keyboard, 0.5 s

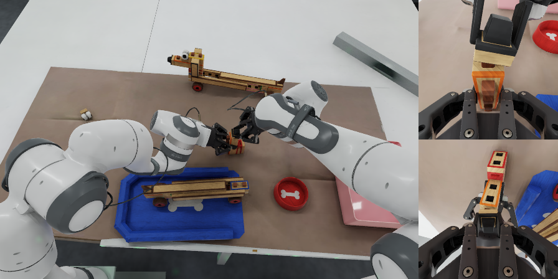R 121 820 519, -53 84 14, 8 22 -97, 31. L 112 911 524, 82 57 8, 10 -1 -99, 32. Camera 975, 2 86 51, 100 -2 0

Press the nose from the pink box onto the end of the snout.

R> d1 r1 w2 k1 q2 l2 x31 L> x32
